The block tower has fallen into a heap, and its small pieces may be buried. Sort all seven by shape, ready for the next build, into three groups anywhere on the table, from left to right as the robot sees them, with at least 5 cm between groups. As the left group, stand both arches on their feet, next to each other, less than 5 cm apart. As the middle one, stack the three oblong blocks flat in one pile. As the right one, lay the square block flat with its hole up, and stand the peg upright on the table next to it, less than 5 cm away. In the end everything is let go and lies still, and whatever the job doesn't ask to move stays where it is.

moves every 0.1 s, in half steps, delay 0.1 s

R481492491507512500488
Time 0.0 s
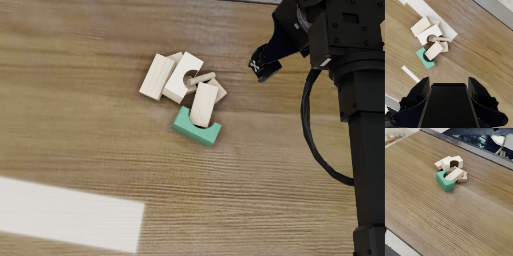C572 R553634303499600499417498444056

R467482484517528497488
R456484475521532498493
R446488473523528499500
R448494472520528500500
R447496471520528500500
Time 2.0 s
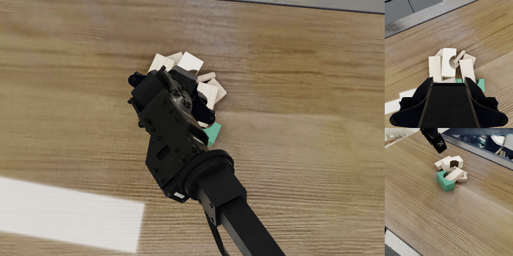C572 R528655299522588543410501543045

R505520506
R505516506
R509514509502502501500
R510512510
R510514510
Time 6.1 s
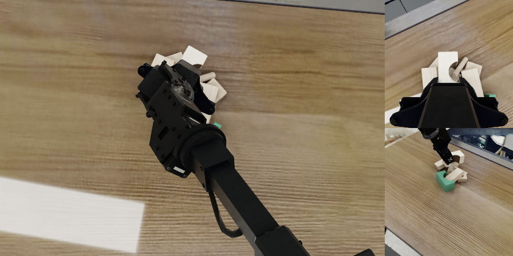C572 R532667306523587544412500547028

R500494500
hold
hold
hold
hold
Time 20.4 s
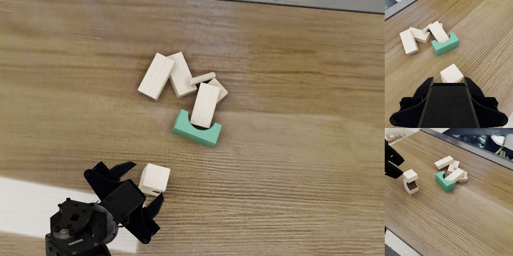C572 R519662272550573546434498575044

R495502511500540500500
R493502510500540500500
R495504511497538500500
R493502512499538502500
R495502511499540502500
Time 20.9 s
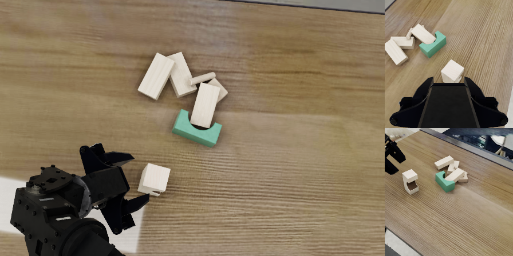C572 R517662274562574526462499592044

R495502511499540502500
R495504511499540502500
R496504512497540500500
R496504512497538500500
R495504514499538502500
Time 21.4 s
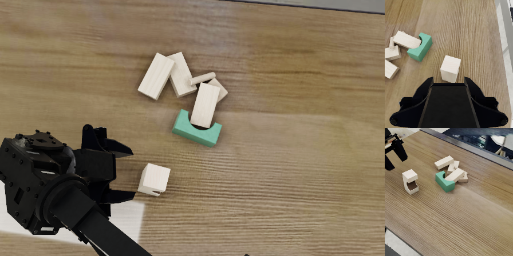C572 R514662275567574504494500600044

R499508512499540502500
R503510510499540502500
R510510507499524502500
R515508506502508501500
R515508503
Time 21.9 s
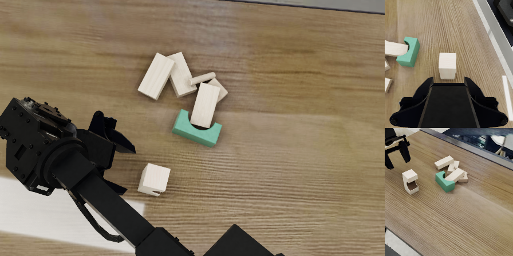C572 R514664277565574486520501598044

R515508503
R510502503
R508500503
R502498504
R503498502
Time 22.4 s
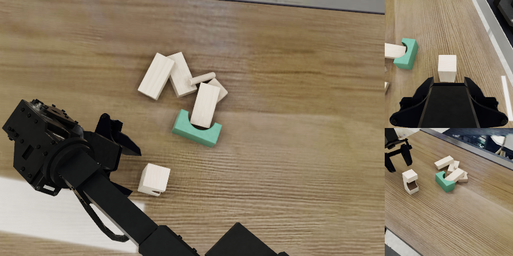C572 R516666276565574485521501598044

R503498502
R502498504
R503500502
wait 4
R511508498
R521518495502498501500
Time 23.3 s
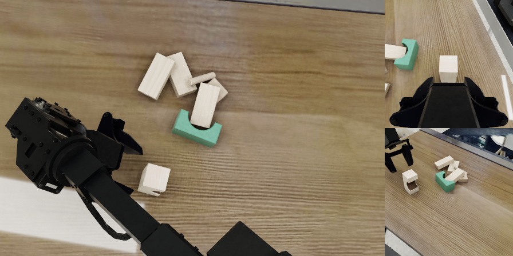C572 R516666276565574485521501598044

R528528493498498499500
R529530494
R520520497
R514514498
R513514499
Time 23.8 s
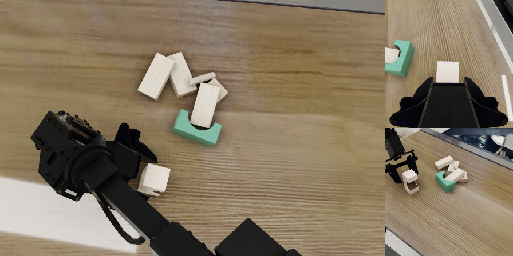C572 R521671275565575485521502598044

R510508497
R506504499
R500502500500500497472
R500502500500500497472
R502502501498500499483
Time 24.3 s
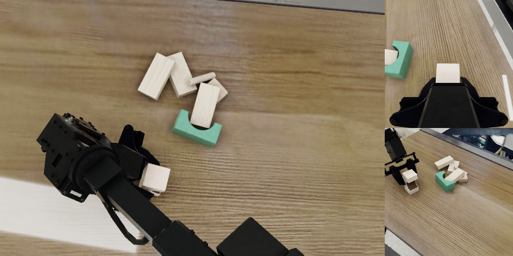C572 R523673275565575485521501598033

R500502500498498499488
R500502500500498500488
R500500500500500500488
R499488502
R496476505500498500490
R497466500
R494460498499500504490
R494468501
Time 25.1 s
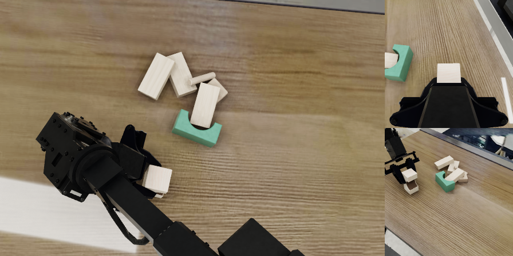C572 R523670275566573484521502598028

R495482504
R496490502
R496492502
R497492500
R497492500
R499494502
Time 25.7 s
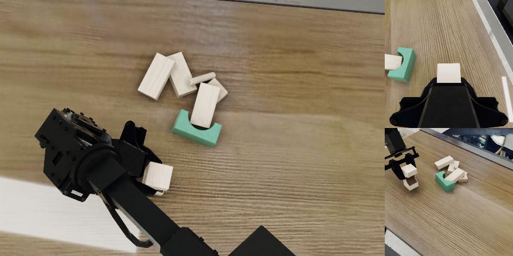C572 R523668275565574485521501598028

R498496499
hold
hold
hold
hold
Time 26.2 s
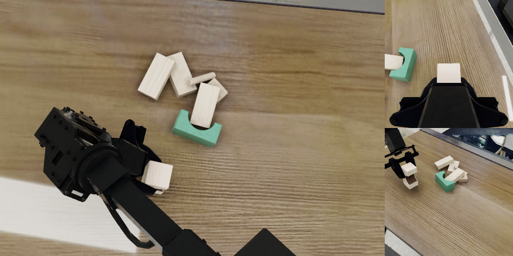C572 R523667275565575486520501598028

R501500496501498516490
R500500493502496531490
R504496491506496536490
R508494493506496536490
R509496491506496536490
R507498490506498536490
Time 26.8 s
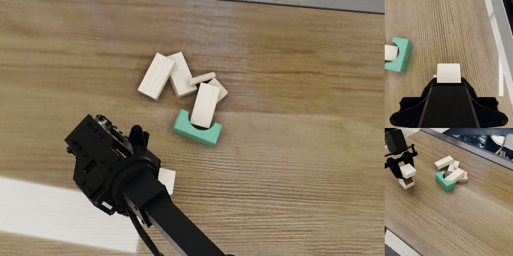C572 R522667273546588489516505599028

R507498490504498538490
R506500492504498538490
R508502493506498536490
R509502491504500535490
R510504493504500535490
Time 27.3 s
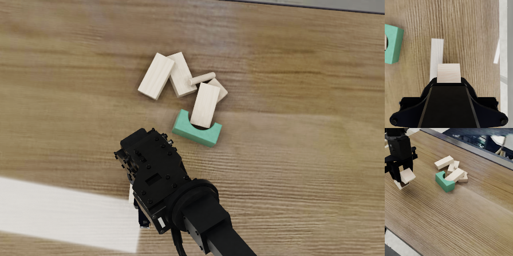C572 R522666270510599493508507599028

R509506494506500536490
R509508494505500534490
R510508497504500532490
R511514495502500534490
R511518495501502533490
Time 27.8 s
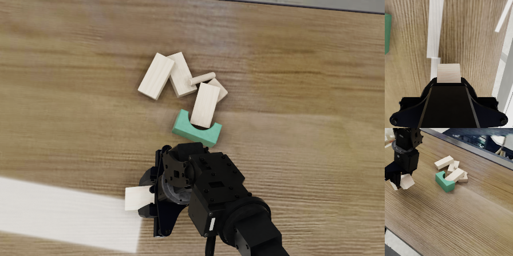C572 R521667269476597495500505600028

R511518495498504533490
R509518494497502535490
R509518494498502533490
R509520494498502533490
R508520493495500534490
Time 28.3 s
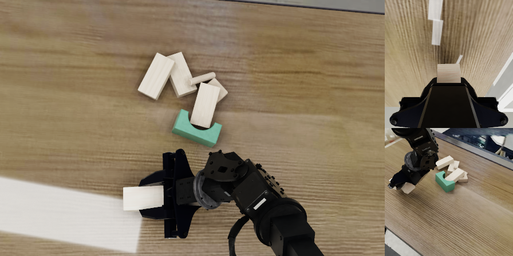C572 R521669269445584498495499600028

R508520493495500534490
R508522496495502524490
R508524499495504514490
R504522498495502511490
R502518497495502506490
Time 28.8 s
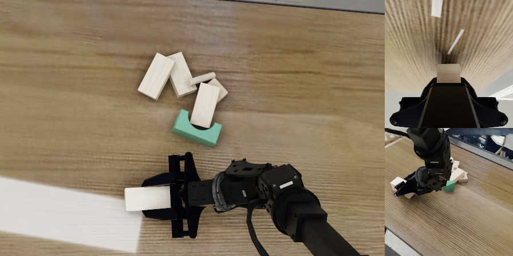C572 R521671269429570497493497600028

R502512497
R501506496
R501504496
R501504496
R501504496
R501504498
hold
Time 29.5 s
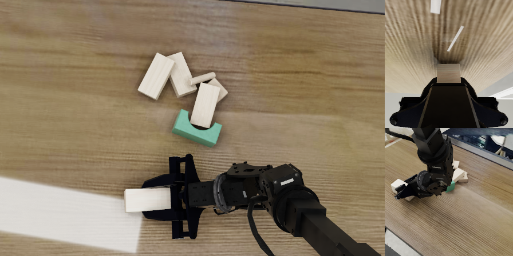C572 R522673269426568497494498600028

hold
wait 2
R502504501
R502506501
R502504501501500498516
R502504501501500498516
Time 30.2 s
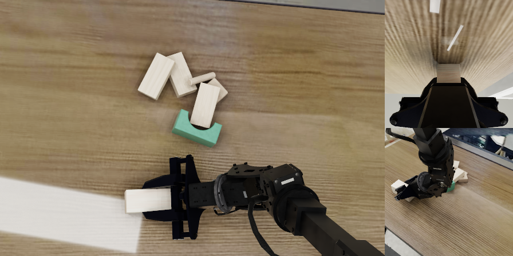C572 R522674269426567496494499600030

R501502498498500499512
hold
hold
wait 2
R508482503503500500500
R516462505
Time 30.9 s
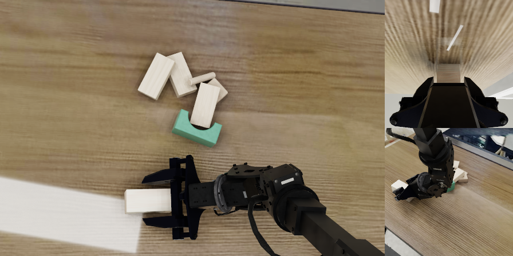C572 R522674268426567496494499600043

R519456511506490492500
R516458519512480484500
R506468532515476479500
R500476540515474476500
R493488540513472475500
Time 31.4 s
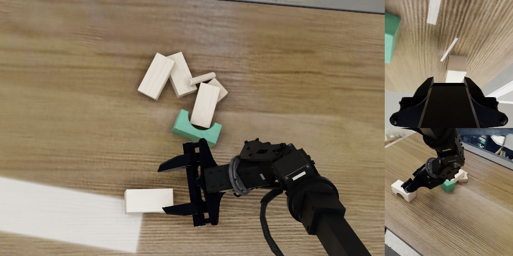C572 R527667273436576492482496598043

R488494536512472477500
R488496536511472475500
R487498538511470475500
R484500538511470475500
R486500537511472475500
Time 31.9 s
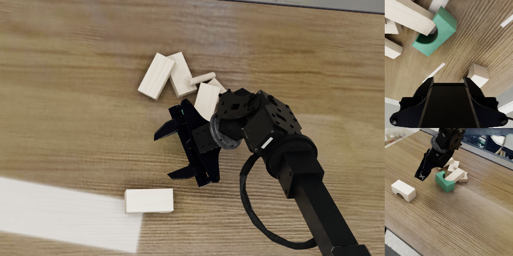C572 R527665283458590489458491590043

R486502537511472475500
R484502535511472475500
R483502537511472475500
R483502537511472475500
R483502537511472475500
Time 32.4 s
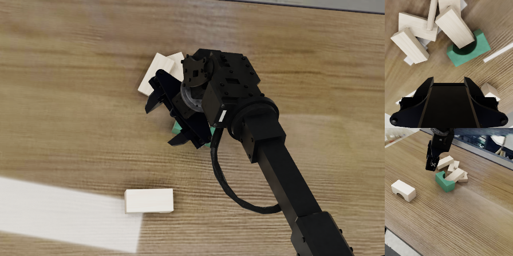C572 R526666293482598492436495577043

R484504535511472475500
R484506535511472475500
R486506537511474475500
R486508537509472474500
R484510535509470474500
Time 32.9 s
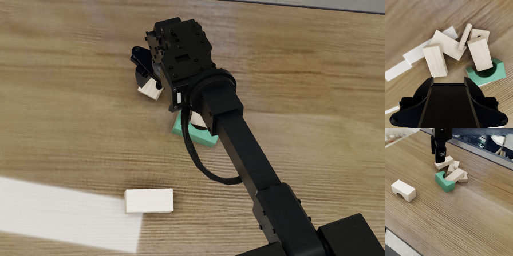C572 R525666303506600501420504560043

R486510519506482485500
R488512513505484489500
R491514519508482486500
R493512520508484486500
R488512513506486492500
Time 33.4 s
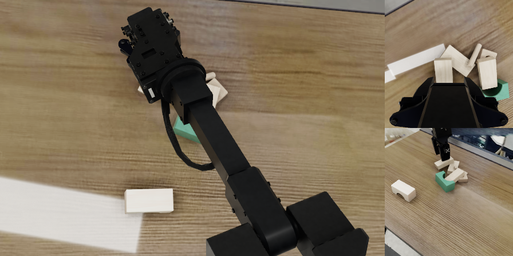C572 R525669309520598508413514548043

R494510505502492497500
R499510502
R502510501501500498500
R504512501
R504512501
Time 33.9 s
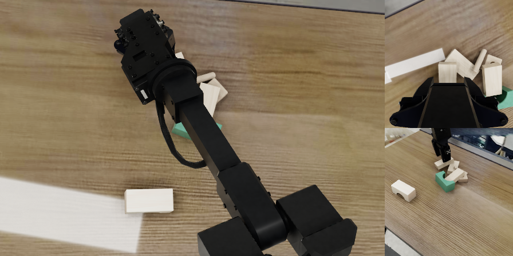C572 R524671310522597511412515545043

R503508500
hold
hold
hold
hold
hold
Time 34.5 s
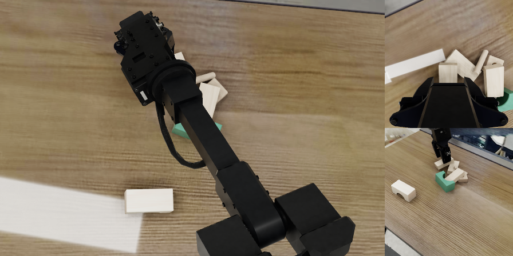C572 R524672310522597511412515545043

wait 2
R502510501
R502520501
R502522501
R503518500
R503510500
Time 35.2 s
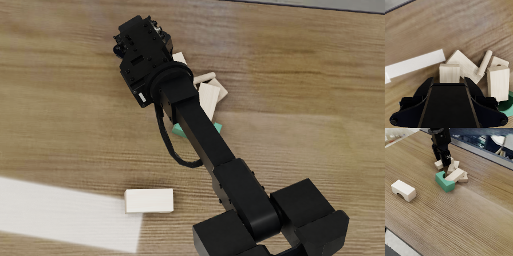C572 R525675310522597512411515544043

R503502500
R502500501500502500472
R502500501500502500472
R502500501500502500484
R502500501500502500489
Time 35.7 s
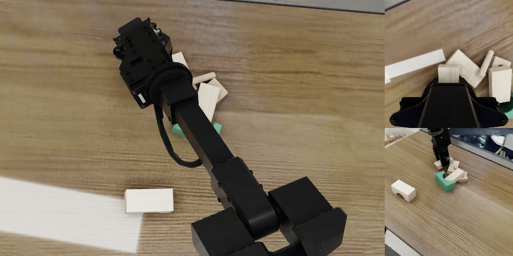C572 R525677310523597512411515544027

R502500501500502500490
R502498501500500500490
R499486502
R496472502500500503490
R498464503
R498456506
R498454506
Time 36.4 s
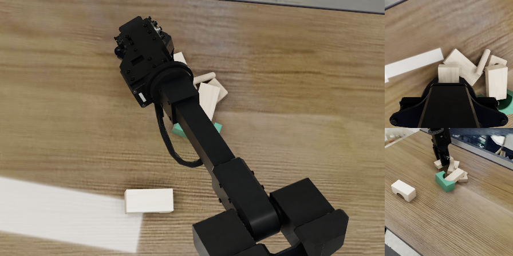C572 R525675310524597510412517545027

R496460505
R498472503
R498484503
R496488502
R498488503
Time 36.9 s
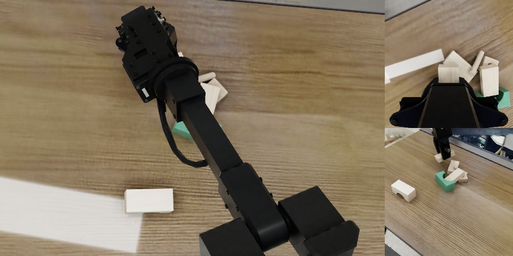C572 R525670310523597511412516545027

R497488500
R496488502
R499490502
R499494502
hold
hold
